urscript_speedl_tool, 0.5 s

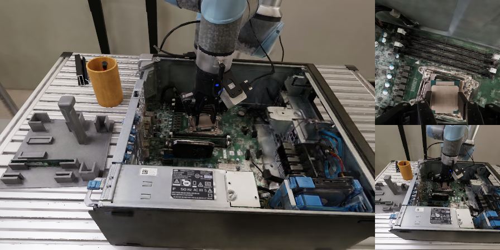R 68 426 436, -1 100 3, 98 1 21, 42. Camera 470, 4 72 70, 100 -5 0

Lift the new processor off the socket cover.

speedl(in_tool([-0.021, 0.015, -0.045, 0.00, 0.00, -0.18]), a=5)
rq_move(249)
